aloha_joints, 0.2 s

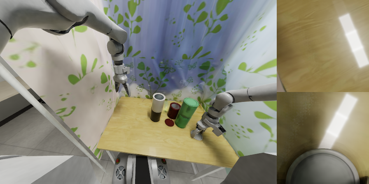R joints 39 -70 -154 -93 -89 43 -4, 221 -469 17, 0 0 -100, -35 94 0, 96. L joints -56 2 154 -59 -133 70 -22, 417 149 305, 0 0 -100, -50 -87 0, 119. Base. Camera -114 26 696, 81 -1 -58, -1 -100 0
[-0.970, 0.041, 2.684, -1.029, -2.314, 1.221, -0.390, 0.99, 0.678, -1.219, -2.693, -1.619, -1.552, 0.758, -0.063, 0.80, 0.000, 0.000, 0.000]

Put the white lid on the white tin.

[-0.970, 0.041, 2.684, -1.029, -2.314, 1.221, -0.390, 0.99, 0.673, -1.218, -2.692, -1.618, -1.551, 0.755, -0.063, 0.82, 0.000, 0.000, 0.000]
